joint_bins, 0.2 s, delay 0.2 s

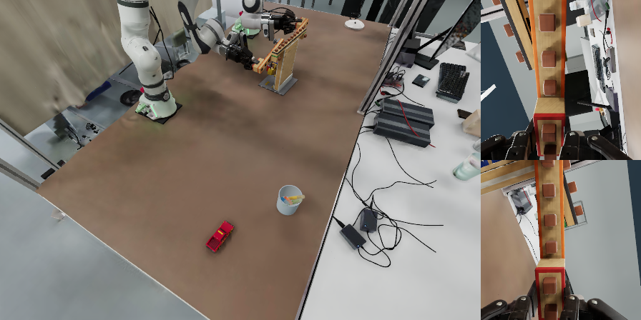R joints 65 13 3 -144 -98 96 82, 412 -196 226, 98 -20 -5, -1 -27 96, 32. L joints -43 11 -17 -147 110 91 -54, 470 241 267, 98 21 6, 1 23 -97, 32. Camera 850 -1135 850, -29 50 -82, 87 49 -1

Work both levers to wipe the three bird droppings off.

128 126 128 127 127 127 118 1 128 128 128 129 125 131 119 1
